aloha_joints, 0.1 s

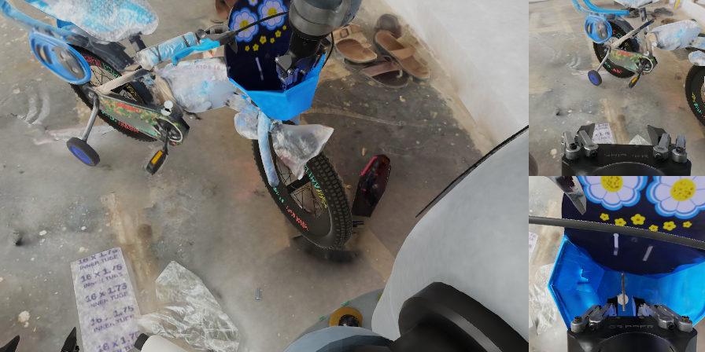R joints 39 55 -78 99 160 -32 65, 503 -88 568, 19 4 -98, 18 -98 0, 20. L joints 106 -63 -83 -116 -20 26 56, 302 445 552, 74 -28 -62, -38 -93 -3, 75. Camera 31 255 1166, 47 -28 -84, -52 -86 0
[1.843, -1.098, -1.453, -2.027, -0.347, 0.462, 0.969, 0.72, 0.684, 0.963, -1.355, 1.727, 2.786, -0.564, 1.142, 0.20]

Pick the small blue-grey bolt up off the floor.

[1.846, -1.106, -1.388, -2.068, -0.312, 0.495, 0.929, 0.32, 0.684, 0.963, -1.355, 1.727, 2.786, -0.564, 1.142, 0.24]
